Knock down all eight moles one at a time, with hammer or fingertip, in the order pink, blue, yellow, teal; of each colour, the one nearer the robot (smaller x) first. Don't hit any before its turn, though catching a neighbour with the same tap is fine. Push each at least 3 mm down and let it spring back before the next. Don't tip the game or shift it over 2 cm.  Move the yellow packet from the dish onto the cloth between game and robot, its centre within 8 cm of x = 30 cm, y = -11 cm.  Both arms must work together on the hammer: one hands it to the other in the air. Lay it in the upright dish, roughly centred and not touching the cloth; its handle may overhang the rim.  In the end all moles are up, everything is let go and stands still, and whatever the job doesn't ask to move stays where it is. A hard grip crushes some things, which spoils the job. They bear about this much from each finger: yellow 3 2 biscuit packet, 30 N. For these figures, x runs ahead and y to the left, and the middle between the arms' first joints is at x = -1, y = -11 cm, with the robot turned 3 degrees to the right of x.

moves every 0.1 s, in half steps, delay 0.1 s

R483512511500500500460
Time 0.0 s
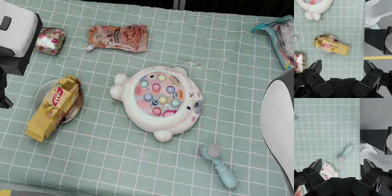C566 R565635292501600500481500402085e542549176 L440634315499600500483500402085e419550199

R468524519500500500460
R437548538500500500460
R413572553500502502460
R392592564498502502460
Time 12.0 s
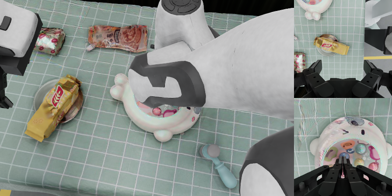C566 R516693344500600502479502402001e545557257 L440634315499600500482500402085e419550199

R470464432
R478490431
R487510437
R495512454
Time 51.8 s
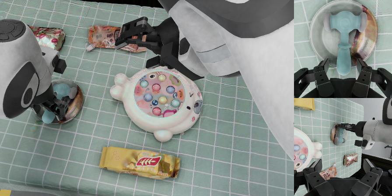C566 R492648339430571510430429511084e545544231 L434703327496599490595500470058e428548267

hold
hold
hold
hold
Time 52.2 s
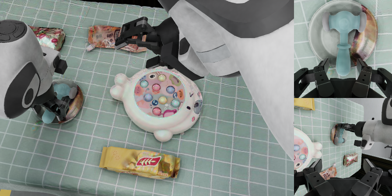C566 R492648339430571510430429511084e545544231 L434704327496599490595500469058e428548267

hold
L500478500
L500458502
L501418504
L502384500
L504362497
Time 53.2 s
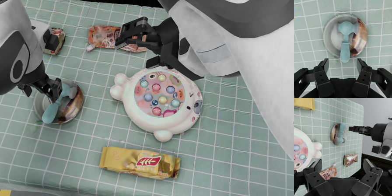C566 R492648339430571510430429511084e545544231 L434682331495600491596502471058e428543249

L505468479496504499500
L505486481495504497500
L505494481493504497500
L505496481493504497500
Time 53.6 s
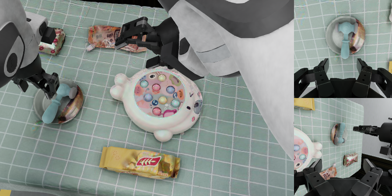C566 R492648339430571510430429511084e545544231 L434676331495600492596502471058e428542243

L505496481493504497500
L504496485
L502494490
L499494494
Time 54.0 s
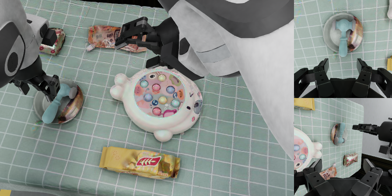C566 R492648339430571510430429511084e545544231 L435676329496599490595500470058e428542242

L497496496
L496498499
L494502499
L496502499
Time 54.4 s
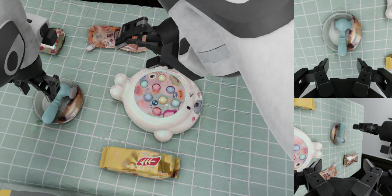C566 R492648339430571510430429511084e545544231 L435675329497599490595500469058e428542241

L498502498
hold
hold
hold
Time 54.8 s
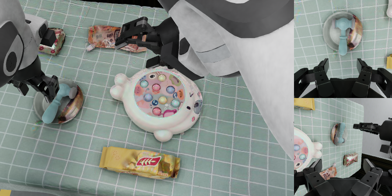C566 R492648339430571510430429511084e545544231 L435676328497599489595500470058e428542241

hold
hold
hold
hold
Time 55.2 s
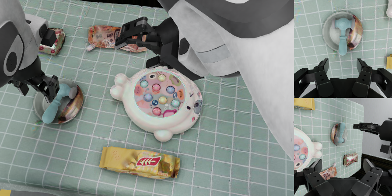C566 R492648339430571510430429511084e545544231 L435676328497599489595500469058e428542241

hold
hold
hold
hold
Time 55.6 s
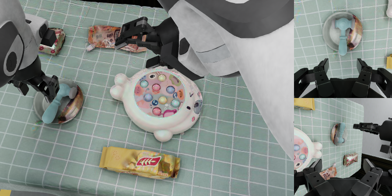C566 R492648339430571510430429511084e545544231 L435676328497599489595500469058e428542241

hold
hold
hold
hold
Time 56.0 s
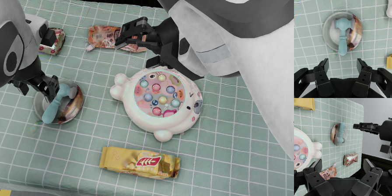C566 R492648339430571510430429511084e545544231 L435676328497599489595500469058e428542241

done
